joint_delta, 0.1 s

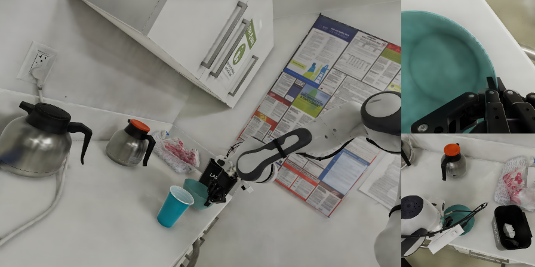R joints -20 26 10 -130 -14 161 -76, 558 -88 65, 12 -3 -99, -96 25 -12, 4. Camera 62 665 425, 70 -70 -14, -54 -65 53

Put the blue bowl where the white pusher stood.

R515511484496489527521496
